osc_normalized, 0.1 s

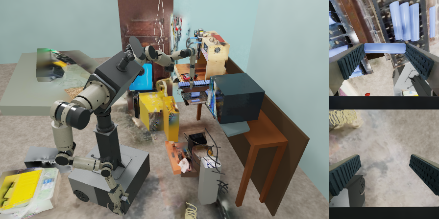R 403 -440 -237, 30 -2 -95, -2 -100 2, 76. L 500 616 107, 0 0 -100, 26 -96 0, 65. Base. Head 52 58. Camera 946 -1166 1127, -30 77 -57, 93 36 0

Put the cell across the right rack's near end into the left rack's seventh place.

[0.000, 0.000, 0.000, 0.000, 0.000, 0.000, -1.00, -0.019, 0.159, 0.001, -0.003, -0.002, 0.088, -0.45, 0.000, 0.000, 0.000, 0.000, 0.000]
